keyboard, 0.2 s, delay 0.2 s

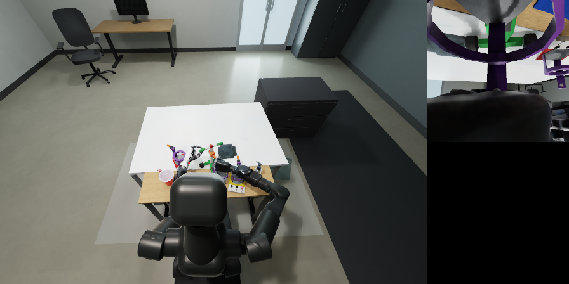R 19 983 628, -31 58 75, -93 -1 -37, 20, tips -54 94 165, -58 134 178, -50 91 113, -69 94 108, -86 95 101. L -81 919 671, 93 20 31, -18 -48 86, 21, tips -5 118 151, -4 164 160, 16 107 102, 27 112 103, 43 113 105. Camera 1141, 0 78 63, 100 0 0

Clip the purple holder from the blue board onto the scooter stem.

R> a2 w4 x20 L> d1 x21
